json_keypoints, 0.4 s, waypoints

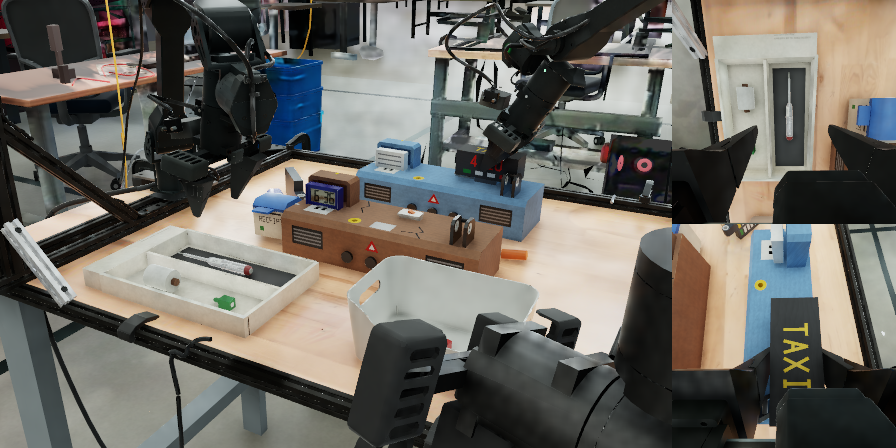R 208 -97 107, 3 50 -86, 100 -6 0, 46. L -190 190 116, 0 18 -98, 100 0 0, 79. Camera -844 -372 426, 81 45 -38, 49 -87 -1
{"right": {"points": [204.8, -157.0, 210.7, 175.3, -94.9, 107.1, 241.0, -98.6, 107.0]}, "left": {"points": [-189.8, 168.2, 233.6, -140.7, 189.6, 115.4, -239.7, 189.8, 115.8]}}

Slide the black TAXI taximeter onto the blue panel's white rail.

{"right": {"points": [204.5, -151.5, 210.0, 197.8, -91.6, 105.8, 217.8, -92.8, 105.8]}, "left": {"points": [-189.9, 168.8, 233.8, -139.9, 189.1, 115.5, -239.7, 190.7, 115.7]}}
